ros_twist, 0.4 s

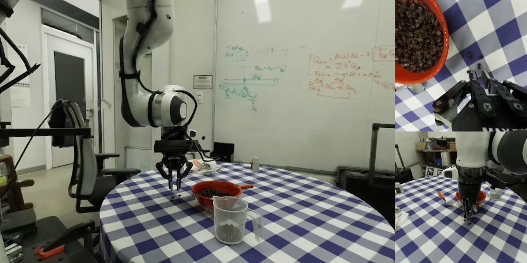R 513 141 38, 2 0 -100, -71 70 -1, 18. Camera 30 -375 298, 76 65 -9, 65 -76 2

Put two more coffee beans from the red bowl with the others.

twist: {linear: {x: -0.004, y: 0.015, z: 0.168}, angular: {x: 0.01, y: -0.01, z: 0.00}}
gripper: {position: 0.076}
